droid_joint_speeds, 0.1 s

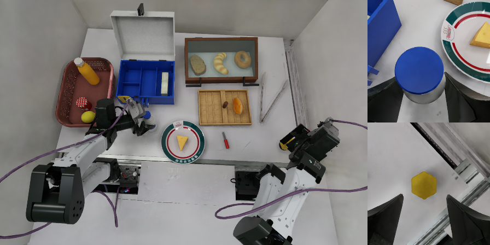R joints -39 31 24 -36 3 4, 149 -435 107, 51 -50 -70, -70 -72 0, 66. L joints -2 64 14 11 57 32, 227 171 81, 40 -84 -37, -89 -45 4, 52. Camera -26 25 839, 31 0 -95, 5 -100 2

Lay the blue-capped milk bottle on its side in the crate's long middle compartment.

[0.00, 0.00, 0.00, 0.00, 0.00, 0.00, 0.23, -0.14, -0.38, 0.86, -1.17, -0.63, -0.35, 0.87]
